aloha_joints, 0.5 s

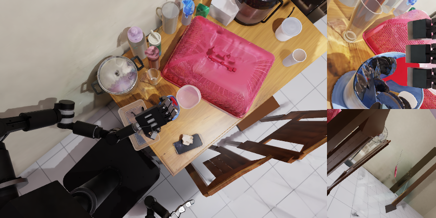R joints 96 -74 -122 -49 87 -127 -9, 342 -470 185, 93 -1 -35, 2 100 1, 114, tips -112 -40 144, -162 -174 130, -136 -195 131, -110 -215 123. L joints -117 -81 -41 69 -95 41 -76, 580 13 217, 32 25 -92, 88 28 38, 45, tips -110 63 133, -110 115 132, -86 134 132, -63 153 125. Camera 507 -60 1286, 8 8 -99, 69 -72 0
[-2.047, -1.422, -0.713, 1.209, -1.655, 0.709, -1.333, 0.39, -0.110, 0.063, 0.133, -0.110, 0.115, 0.132, -0.086, 0.134, 0.132, -0.063, 0.153, 0.125, 1.674, -1.288, -2.134, -0.859, 1.524, -2.215, -0.154, 1.00, -0.112, -0.040, 0.144, -0.162, -0.174, 0.130, -0.136, -0.195, 0.131, -0.110, -0.215, 0.123]

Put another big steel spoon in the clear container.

[-2.094, -1.406, -0.660, 1.057, -1.483, 0.771, -1.550, 0.39, -0.110, 0.063, 0.133, -0.110, 0.115, 0.132, -0.086, 0.134, 0.132, -0.063, 0.153, 0.125, 1.674, -1.288, -2.134, -0.859, 1.524, -2.215, -0.154, 1.00, -0.112, -0.040, 0.144, -0.162, -0.174, 0.131, -0.136, -0.195, 0.131, -0.109, -0.214, 0.123]
